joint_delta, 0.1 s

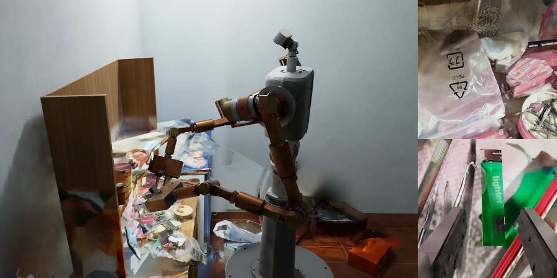R joints 161 -106 -131 -27 64 62 -54, 521 156 43, 5 52 -85, 100 3 8, 28. L joints 107 108 -90 -117 19 30 -15, 419 469 150, 93 2 -37, 1 -100 -1, 84. Camera -334 1658 920, 35 -87 -34, -93 -37 0

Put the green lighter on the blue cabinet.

R500500500500500500500499
